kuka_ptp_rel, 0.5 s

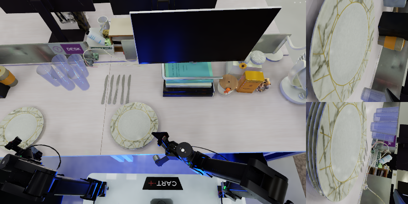R joints 58 86 24 44 4 -90, 220 26 91, 56 76 -33, 18 27 94, 88. L joints 73 101 40 32 29 -77, 208 688 66, 69 58 -42, 30 30 91, 87. Camera 7 11 927, 43 4 -90, 0 -100 -4

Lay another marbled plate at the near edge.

R: PTP_REL {A1 -0.02, A2 0.06, A3 0.04, A4 0.00, A5 -0.07, A6 -0.06}
L: PTP_REL {A1 0.28, A2 -5.54, A3 1.71, A4 -7.16, A5 0.20, A6 0.08}
L: GRIP(87.8)
